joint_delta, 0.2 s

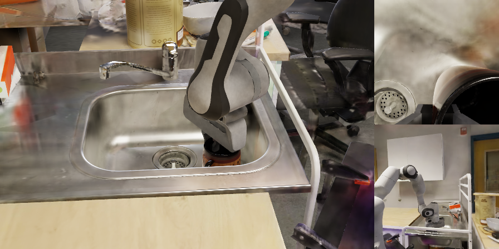R joints -1 34 -7 -134 16 167 139, 484 -88 92, 0 0 -100, -89 45 0, 9. Camera 95 757 751, 40 -74 -54, -88 -48 0

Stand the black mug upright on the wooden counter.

R529425467473481450516491
